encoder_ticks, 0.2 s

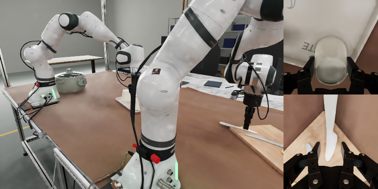R joints -59 33 42 -122 -36 141 -89, 543 -672 42, -1 0 -100, 99 15 -1, 48. L joints -51 40 -11 -93 9 133 -71, 358 -62 68, 0 0 -100, 10 -99 0, 61. Camera -379 -819 469, 68 66 -33, 70 -72 0
1382,2419,2531,658,1641,3649,1031,48,1472,2506,1925,985,2155,3558,1244,61

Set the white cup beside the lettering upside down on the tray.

1389,2431,2520,653,1630,3668,1040,48,1472,2506,1925,985,2155,3558,1244,21
